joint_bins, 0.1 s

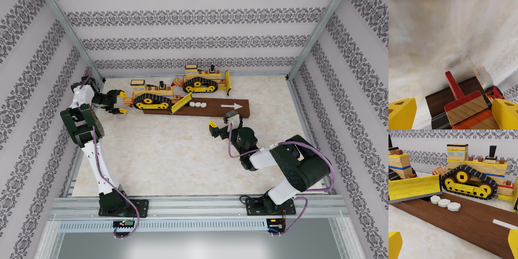R joints 28 94 21 68 3 0, 358 -117 131, 89 44 -10, 44 -90 1, 93. L joints 24 144 125 -64 44 -62, 515 380 49, 31 -61 -73, 91 -2 41, 66. Camera -102 2 848, 49 1 -87, -1 -100 -1

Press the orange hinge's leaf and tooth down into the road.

128 128 128 128 128 128 254 127 128 126 132 128 127 180
